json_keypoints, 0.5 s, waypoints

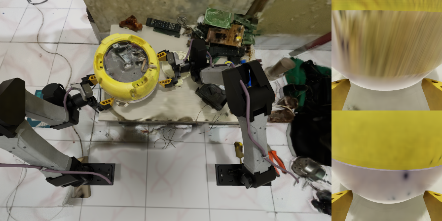R 425 31 76, -19 98 -5, 96 20 19, 94. L 347 250 65, 48 -87 -8, -87 -47 -14, 94. Camera 91 -4 644, 27 0 -96, 0 -100 0
{"right": {"points": [448.8, -87.0, 81.8, 370.9, 19.2, 65.0, 480.1, 42.0, 87.1]}, "left": {"points": [289.7, 355.0, 74.5, 297.4, 223.5, 57.1, 397.0, 276.7, 72.6]}}

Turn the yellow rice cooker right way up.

{"right": {"points": [400.1, -91.2, 106.0, 315.1, 9.5, 89.6, 422.3, 39.5, 114.1]}, "left": {"points": [265.4, 319.7, 95.9, 253.0, 188.9, 76.4, 358.0, 224.7, 102.4]}}
